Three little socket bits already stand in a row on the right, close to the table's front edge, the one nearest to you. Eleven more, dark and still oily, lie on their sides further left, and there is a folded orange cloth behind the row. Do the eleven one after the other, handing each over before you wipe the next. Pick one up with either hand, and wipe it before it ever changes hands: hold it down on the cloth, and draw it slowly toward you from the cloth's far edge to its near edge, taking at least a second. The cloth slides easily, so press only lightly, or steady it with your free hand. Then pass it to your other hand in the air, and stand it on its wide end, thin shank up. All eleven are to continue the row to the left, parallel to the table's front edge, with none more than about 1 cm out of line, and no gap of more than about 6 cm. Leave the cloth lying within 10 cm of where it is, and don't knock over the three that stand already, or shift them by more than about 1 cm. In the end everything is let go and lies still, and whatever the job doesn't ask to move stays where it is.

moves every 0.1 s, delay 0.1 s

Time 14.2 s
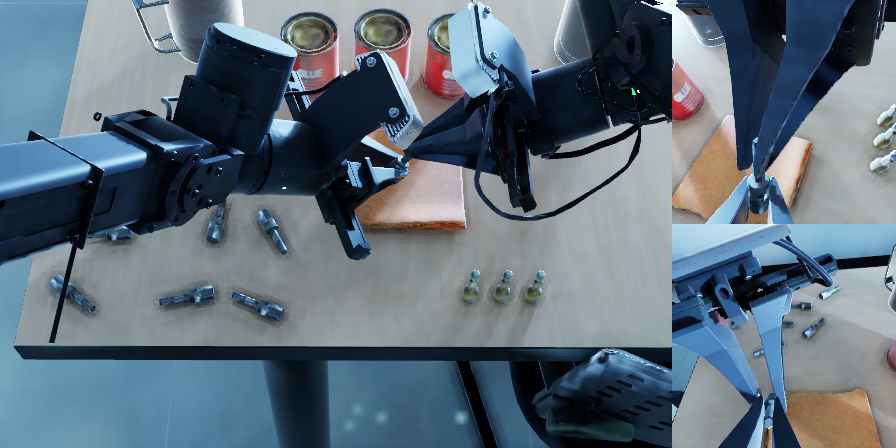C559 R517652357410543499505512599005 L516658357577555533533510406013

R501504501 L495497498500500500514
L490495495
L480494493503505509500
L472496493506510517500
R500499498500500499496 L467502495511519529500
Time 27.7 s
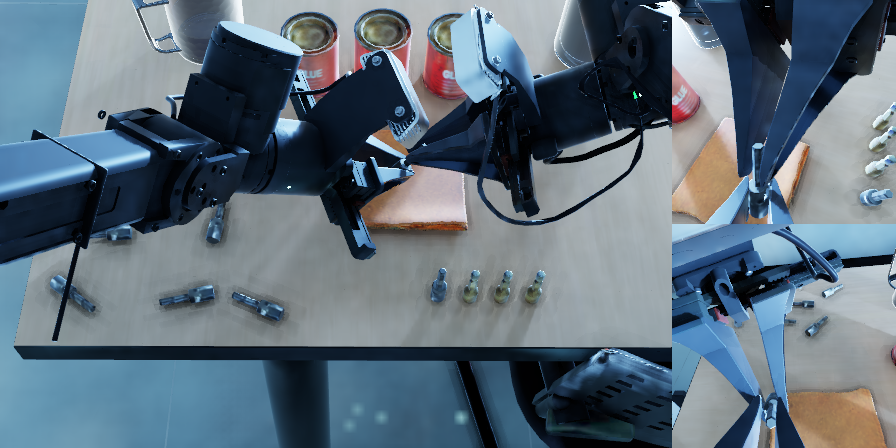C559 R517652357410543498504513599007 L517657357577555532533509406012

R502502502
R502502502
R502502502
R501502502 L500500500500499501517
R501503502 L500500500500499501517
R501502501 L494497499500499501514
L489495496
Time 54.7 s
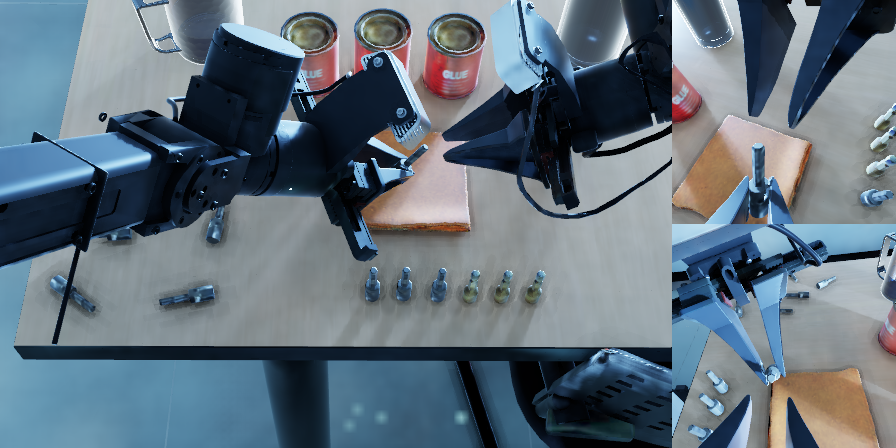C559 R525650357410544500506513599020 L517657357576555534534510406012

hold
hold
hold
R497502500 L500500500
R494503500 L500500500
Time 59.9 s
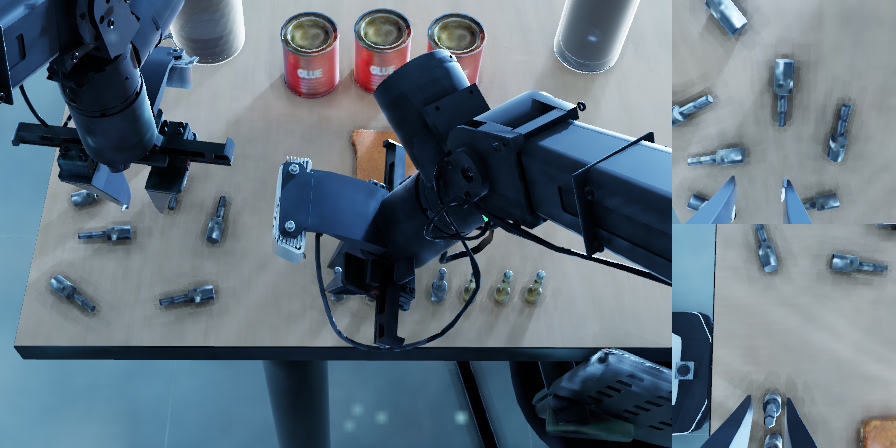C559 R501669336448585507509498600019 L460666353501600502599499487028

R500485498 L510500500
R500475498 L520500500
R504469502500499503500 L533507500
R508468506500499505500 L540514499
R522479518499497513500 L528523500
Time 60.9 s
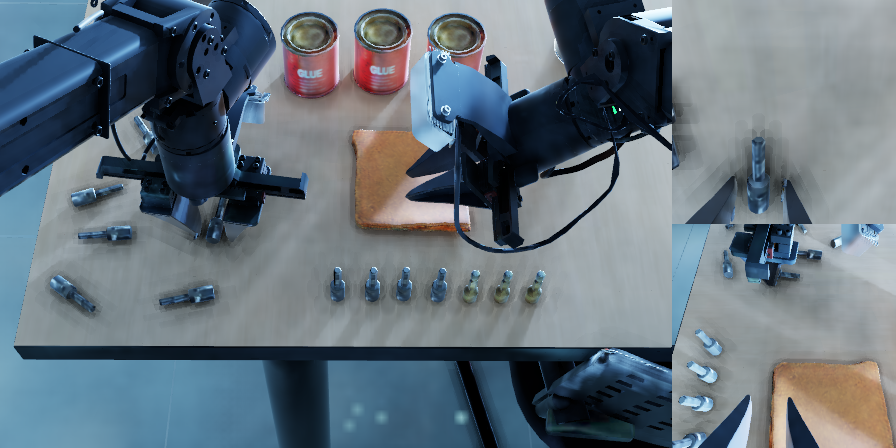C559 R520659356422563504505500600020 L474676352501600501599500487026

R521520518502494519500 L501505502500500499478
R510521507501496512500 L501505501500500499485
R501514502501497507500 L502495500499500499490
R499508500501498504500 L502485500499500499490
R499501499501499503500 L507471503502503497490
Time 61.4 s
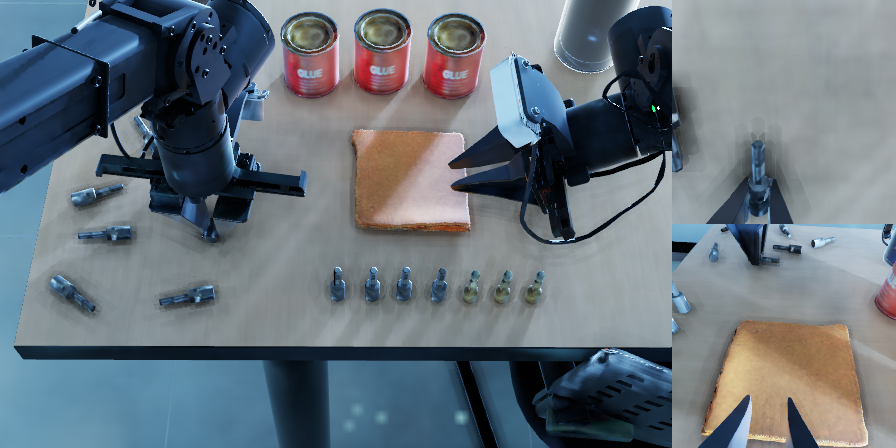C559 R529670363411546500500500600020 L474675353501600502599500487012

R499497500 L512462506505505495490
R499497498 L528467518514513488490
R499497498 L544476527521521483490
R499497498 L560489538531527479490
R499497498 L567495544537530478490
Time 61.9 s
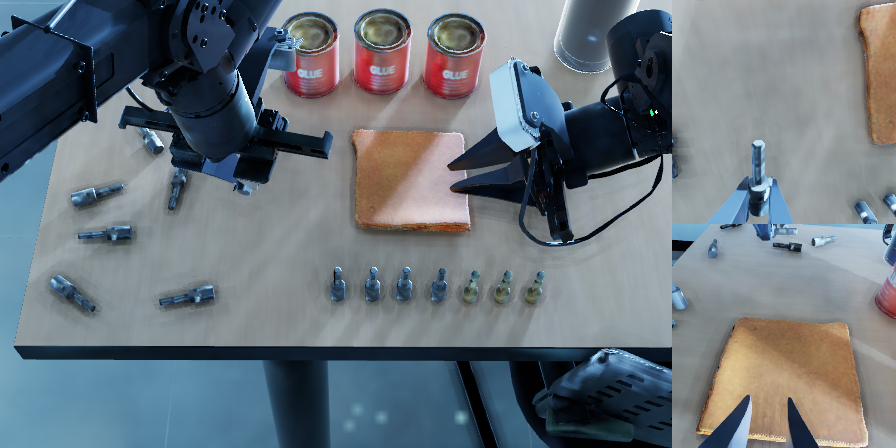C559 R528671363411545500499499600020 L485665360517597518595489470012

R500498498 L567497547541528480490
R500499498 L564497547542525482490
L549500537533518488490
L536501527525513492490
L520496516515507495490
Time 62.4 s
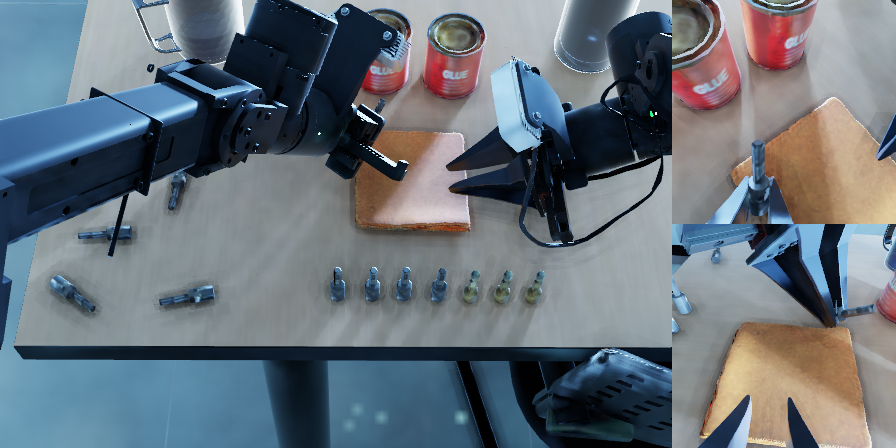C559 R528670363410544499499499600020 L511670376551570550574494433012

L510495508508503496490
L505494503504502497490
L504495503503501498490
L504494503502501498490
L503494503
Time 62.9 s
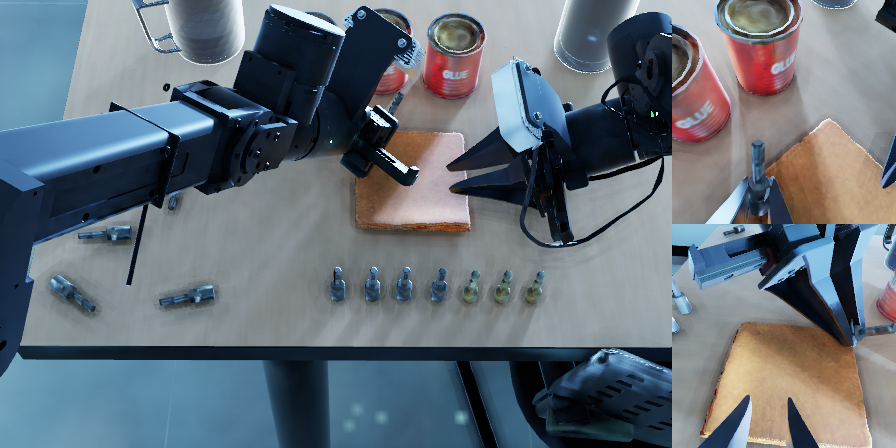C559 R528670363410544499499499600020 L514670379555564553571498430012

L503494503
L504494502
L503495502
L502496502
L501498501
hold
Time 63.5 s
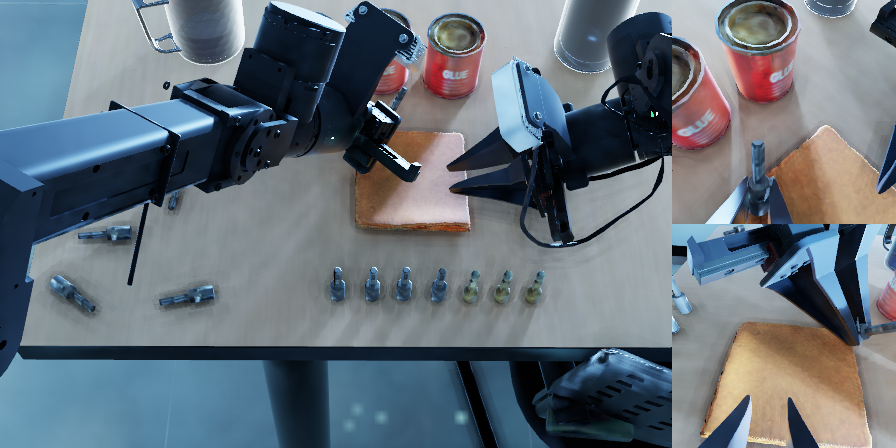C559 R528670363410544499499499600020 L515669379556563554571498429012

hold
hold
R500503501 L500503500
R500507501 L501506500
R501512501 L501510500
R501518501 L500513500
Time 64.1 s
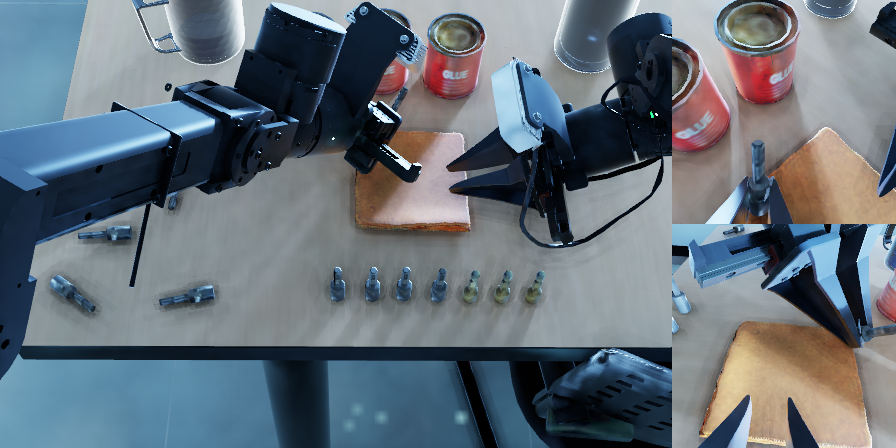C559 R528671363410544499499499600020 L515670379556563554570498429012

R501516501 L500511499
R501511501 L500510499
R501508501 L499506497499501501490
R501508501 L498506494498502502490
R501508501 L498507488495504503490
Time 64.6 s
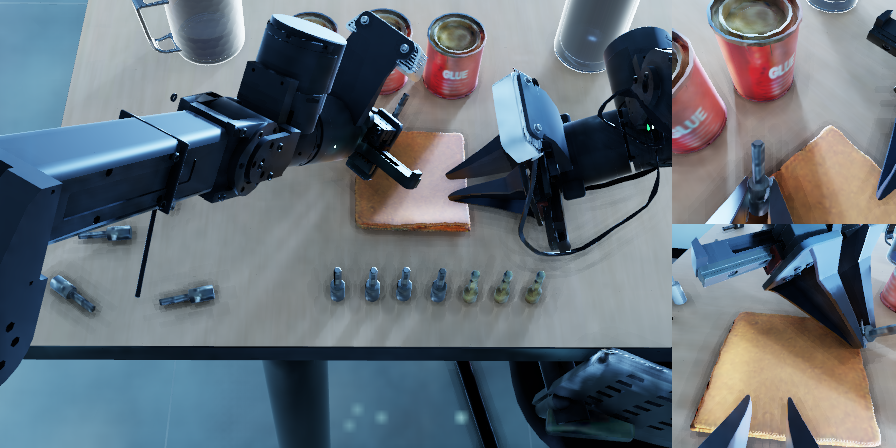C559 R528674363409542499499499600020 L515672380557562555570499429012

R501508501 L498507483493506503490
R501508500 L498507477491507503490
R501508500 L497507475491508503490
R502508500 L497507474491508504490
R502508500 L497507475491509504490
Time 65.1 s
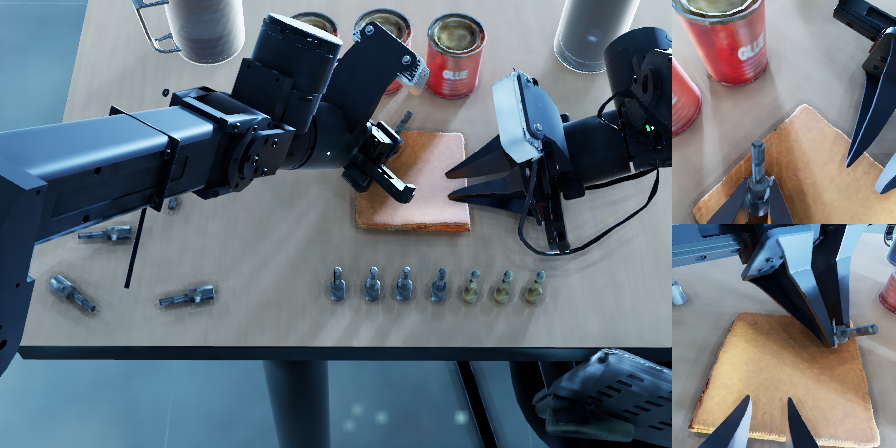C559 R528674363409541500499498600020 L516672374561566545563495423012

R502507500499500497500 L497507474491509503490
R502507500499500497500 L497507474491509503490
R502507500500500497500 L497506474491509503490
R502506500500501497500 L497506474491509503490
R502506500500501497500 L497506473491509502490
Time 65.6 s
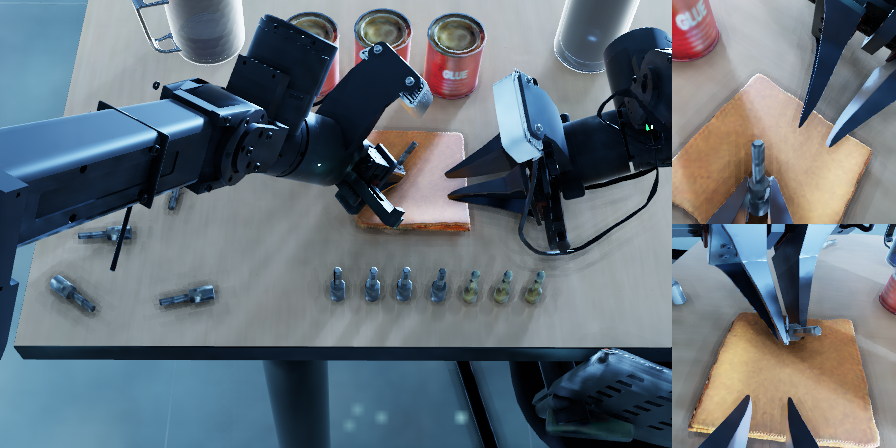C559 R528674363409540499498498600020 L516672365564570530552489415012

R502506500499501496500 L497506473491509502490
R503506500499501496500 L497506475491508502490
R503506500499501496500 L496506476492507502490
R503506500499500496500 L496505481493506502490
R503506500499500496500 L496504484494504502490
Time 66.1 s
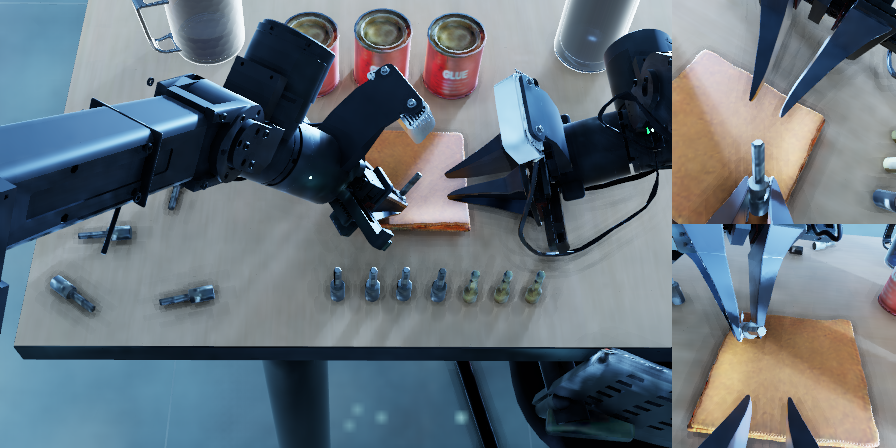C559 R528674363408540500499498600020 L516672357568572517542481411012

R502502500499500496500 L496495489496502501490
R502497500 L497486492499501501490
R501481498499501498500 L499473496507502498490
R500465496498501499500 L501465500516503495490
R496447492495502502500 L503469504523504493490
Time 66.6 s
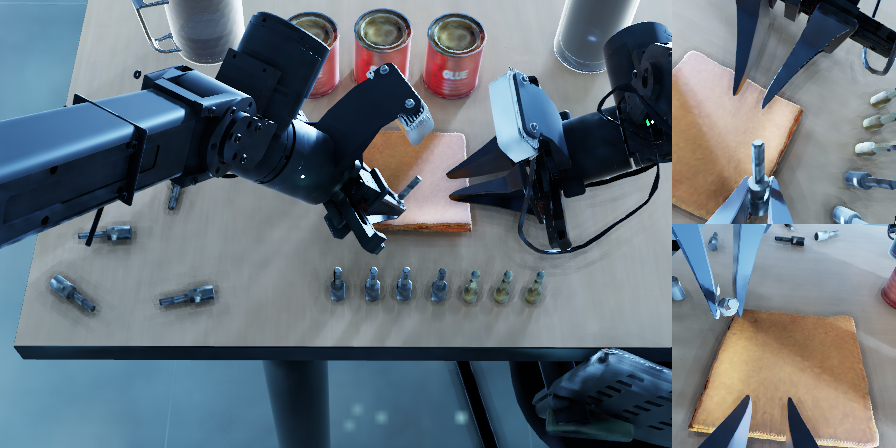C559 R529674363412547499499499600020 L515667354569571516538483409012

R488431489494503508500 L503475506526503492490
R485434488494503510500 L502483506522502493490
R483446485492503511500 L502485506517501495490
R485460486493502511500 L501490505510500497490
R488463491495501511500 L501494502505500499490
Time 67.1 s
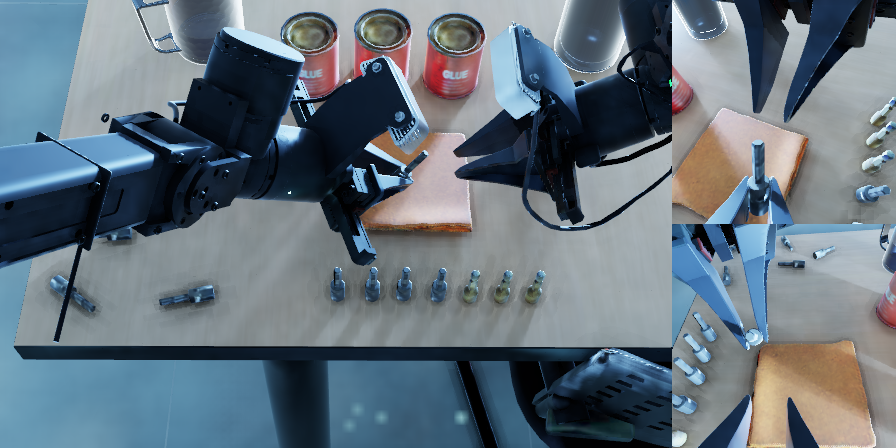C559 R528659359414551500506509599020 L517659356576556531533507406012

R490468496499500511500 L500497500
R491472497500499510500 L499498500
R491474498502498510500 L499498500
R491474498502498510500 L499498500
R492474498502498511500 L499498500
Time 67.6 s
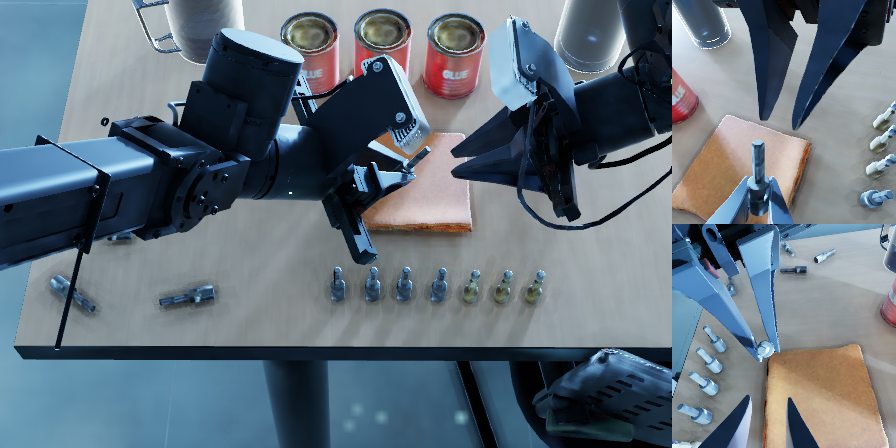C559 R527656357414551500509514599020 L517658356577554533533510406012

R492474498502498511500
R492478498502498510500
R494484499501498508500
R496489499500499506500
R497494498500499504500
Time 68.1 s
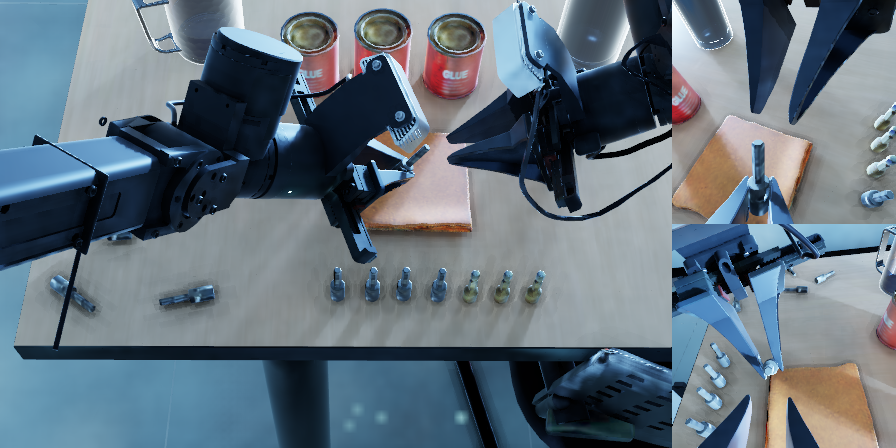C559 R526651357411546500507513599020 L517657356577554534533511406012

R499498498
hold
hold
hold
hold
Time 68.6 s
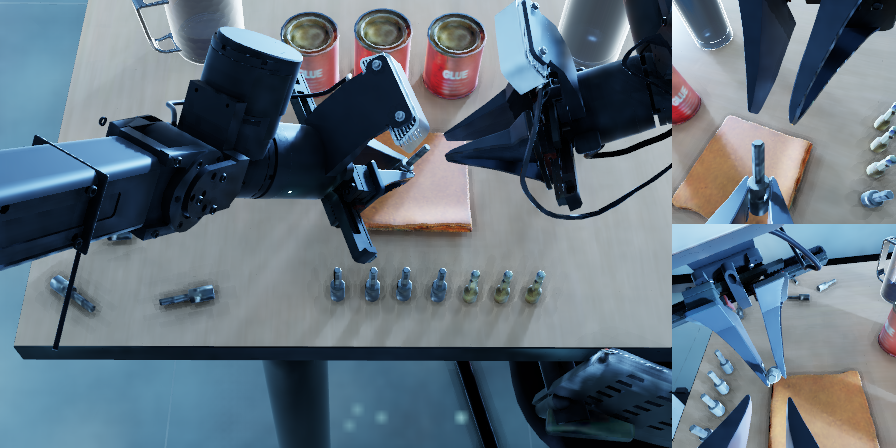C559 R525650357410543500506513599020 L517657356577554534533511406012

hold
R497501500
R493503500
R487505501501500498500
R483507502
R486507502502500497500
R491507503502501497500
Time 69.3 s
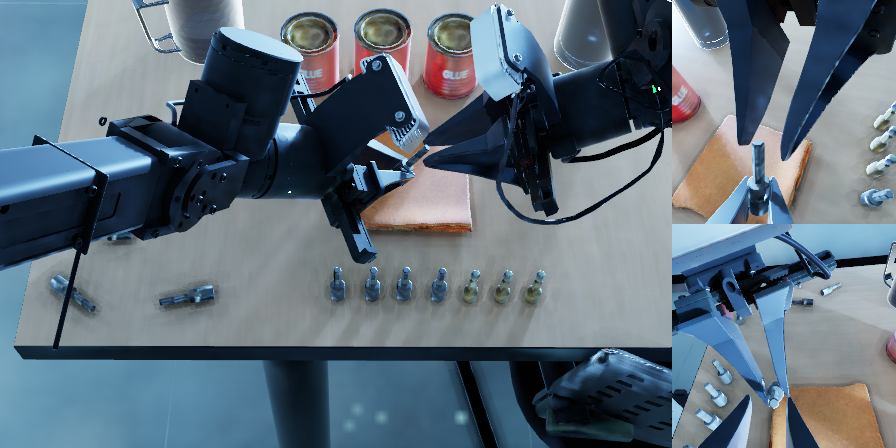C559 R521651356410543499505513599020 L517657356577554533533511406012

R496505503501501497480
R499504504501501498480
R501503503500501498493
R501502502
R501502502
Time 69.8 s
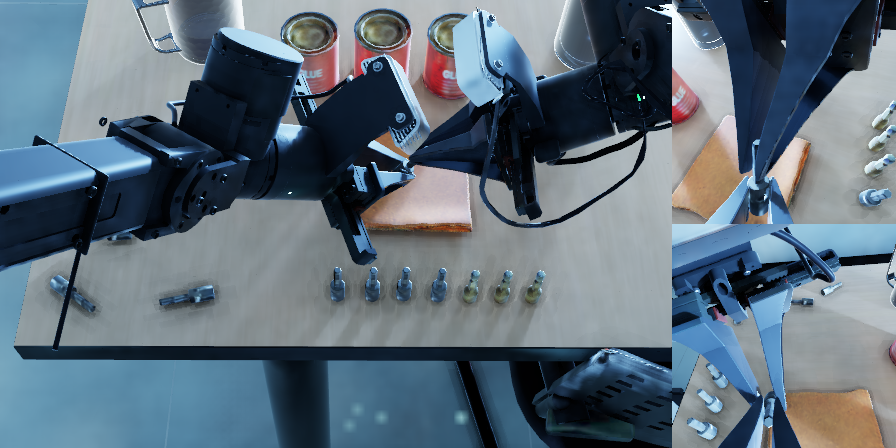C559 R518652356410544499505512599005 L517657356577554533533511406012

R501502502
R501503502 L500500501500500500517
R501502502 L500500501500500500517
R501502502 L495497498499500500514
L491493495
L482492491490494499500
L476493488482489499500
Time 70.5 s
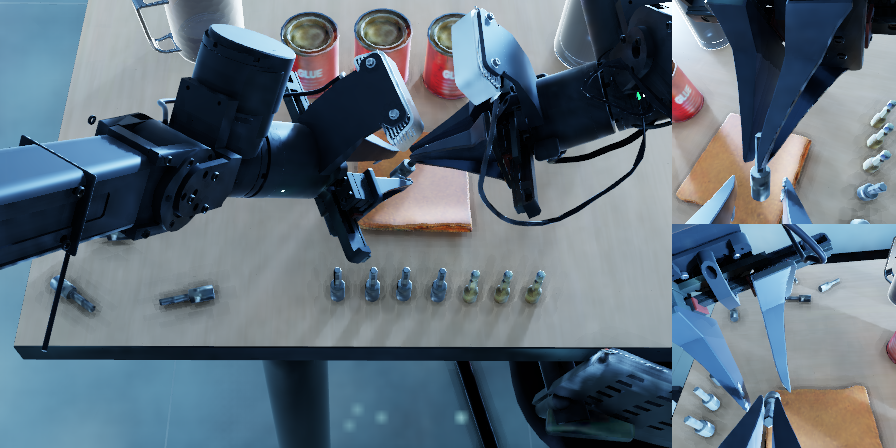C559 R518653357411546500506511599005 L515655355576555534534510407028

L472499487469480498500
L471504487461473498500
L469508486455465498500
L469507486454460499500
L468506486455456499500
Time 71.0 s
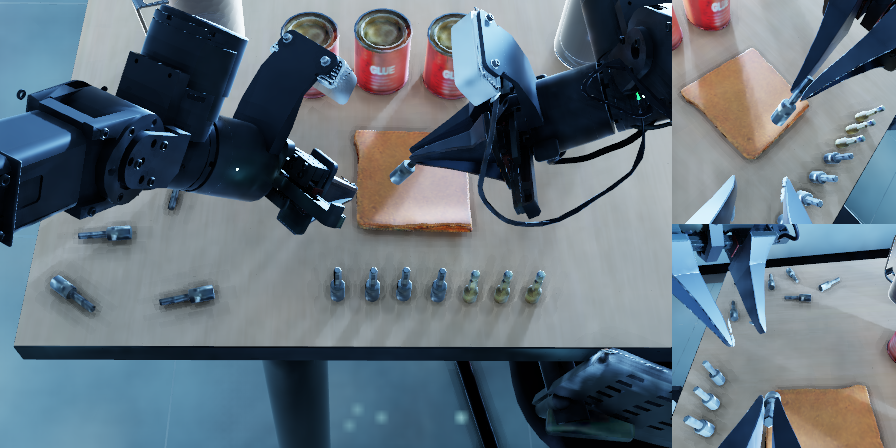C559 R518653357411546500506512599005 L502654350565570530566467433028

L467507486456454500500
R498499498500500499496 L467508486459451501500
R496500496501500498496 L468507486461449503500
R484501486502500489496 L467507486465447504500
R472500477503501481496 L466507486467446505500
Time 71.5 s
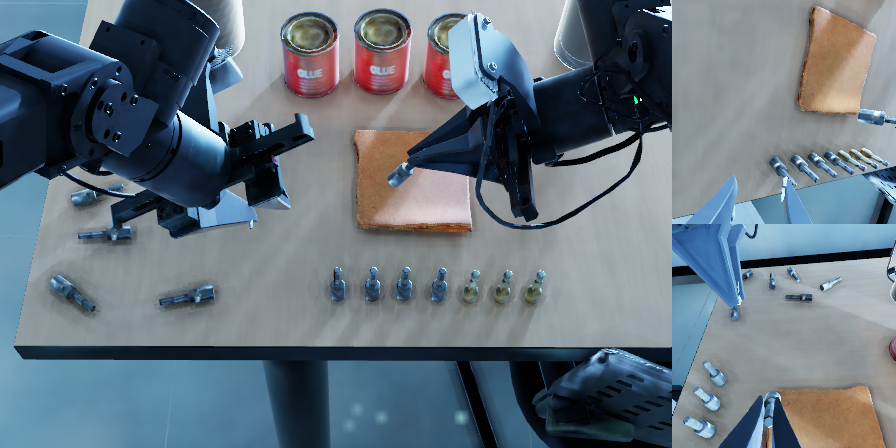C559 R517654356412548500506511599005 L487656345543587522586453521028

R459499467505501473496 L466508486470444507500
R456502463505502468496 L466507486473443508500
R462510466504503469496 L466513485476442509500
R469516471503504472496 L465517485478441511500
R485522485502504481496 L468520486482445512500
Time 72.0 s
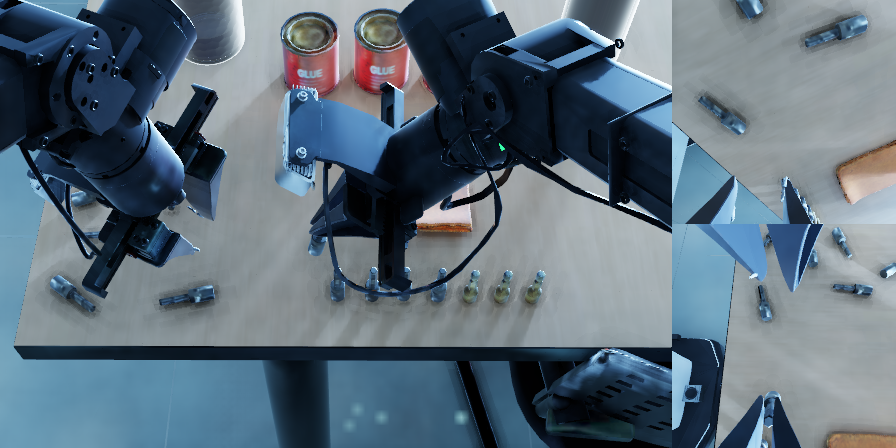C559 R497655339439579502505501600005 L473658340518598512536482592028

R496526495501504489496 L470521487485450512500
R504526502501503495496 L478518490490464509500
R503521503501502497496 L483516491493475507500
R501510503 L491510493496487504500
R502505503 L494507495497494503500
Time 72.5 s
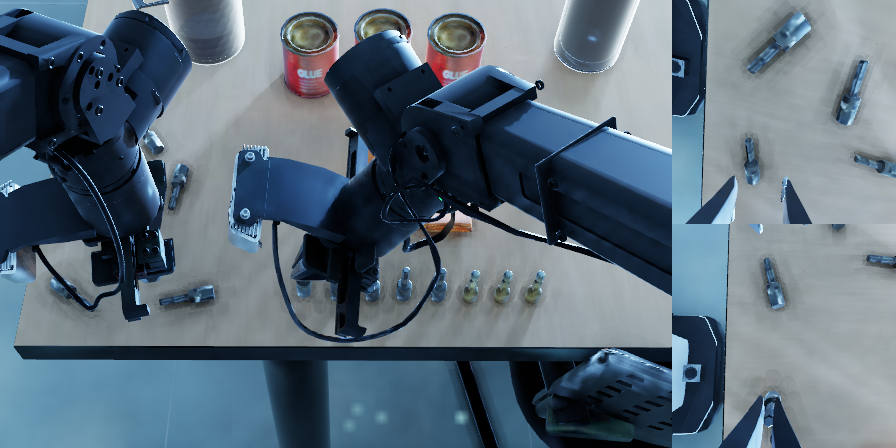C559 R494665336450586504507499600005 L463664337501600503479497598028

R502503502 L496505495497498502500
R502502502 L497504495497499502500
R502502502 L497504495497499502500
R503502501 L497504496497499501500
R502502501 L497503496
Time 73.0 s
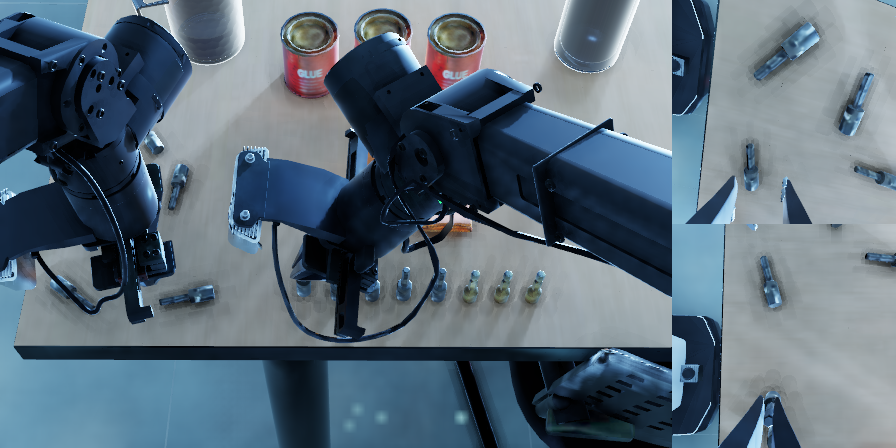C559 R494665336450586505508499600005 L463665337500600502476498597028

L498502497
L500502498
hold
hold
hold
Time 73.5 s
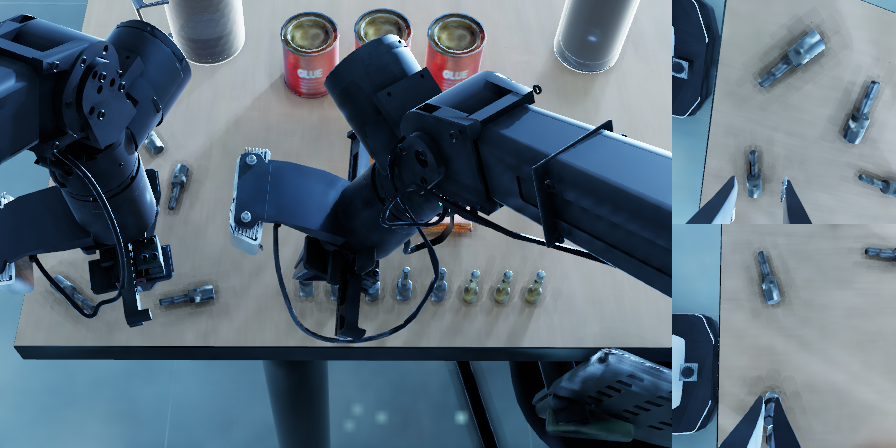C559 R494666336451587505508498600005 L462666336499600501476499597028

hold
R500501500
R500502500500500501496
R500505500
R499506500500500502496
R499505500
R498505499
R498502499499500502516
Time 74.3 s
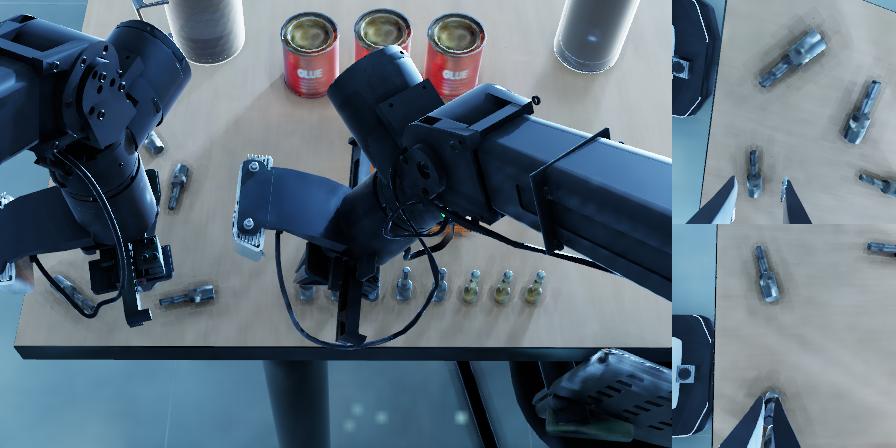C559 R495668336450586506509498600005 L462666336499600501476499597028

R498500498499500502516
R499498498499499501512
R499496498
R499485498
R499476498
